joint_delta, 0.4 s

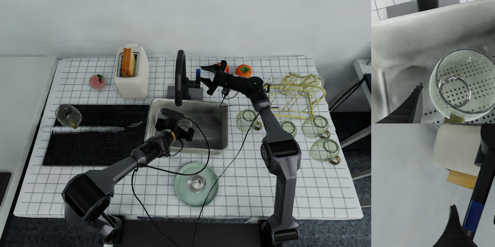R joints 8 132 -116 81 48 70, 571 -34 219, 48 84 -24, -86 41 -29, 39. L joints -39 98 -60 48 19 -62, 384 56 120, 65 -22 -72, -32 -95 0, 99. Camera 9 -1 937, 42 3 -91, 3 -100 -2

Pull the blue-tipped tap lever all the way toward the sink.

R536467581511454359499 L498494509481501518501
